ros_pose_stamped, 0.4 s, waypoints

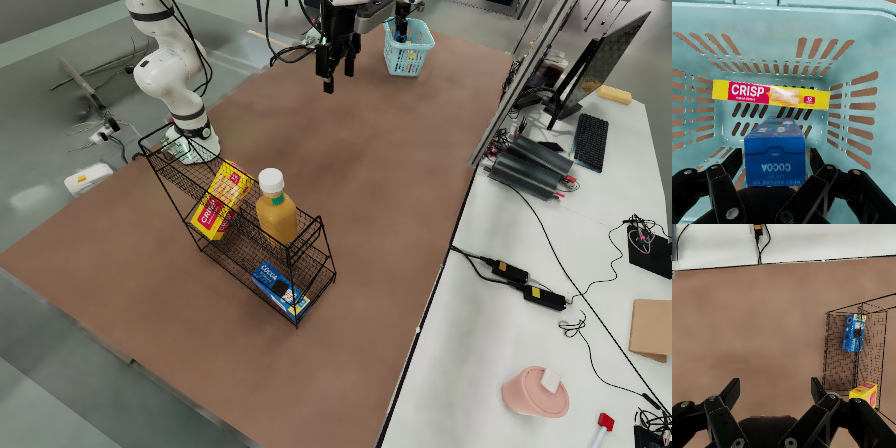R 571 -522 475, 10 -2 -100, -7 -100 1, 89. L 391 572 152, 10 5 -99, 55 -83 1, 88. Camera 860 -1146 865, -22 54 -81, 88 47 7
right_pose: {position: {x: 0.5715, y: -0.5221, z: 0.4749}, orientation: {x: 0.998, y: -0.033, z: 0.049, w: 0.006}}
right_gripper: {position: 0.0892}
left_pose: {position: {x: 0.3911, y: 0.5724, z: 0.1520}, orientation: {x: -0.956, y: -0.289, z: -0.053, w: 0.008}}
left_gripper: {position: 0.0877}

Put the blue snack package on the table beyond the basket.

left_pose: {position: {x: 0.3952, y: 0.5738, z: 0.1496}, orientation: {x: -0.959, y: -0.278, z: -0.049, w: 0.014}}
left_gripper: {position: 0.0250}
